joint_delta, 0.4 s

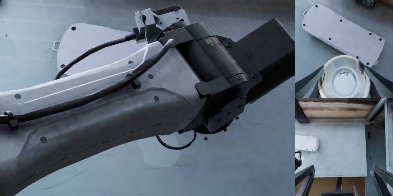R joints -13 78 99 -83 -6 -11, 283 -275 308, 48 0 -88, 0 -100 0, 98. L joints -53 106 82 -57 -30 -74, 291 -21 108, 47 19 -86, 39 -92 1, 67. Camera 1 -1 719, 41 0 -91, 7 -100 3

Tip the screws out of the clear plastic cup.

L545423475374713452497
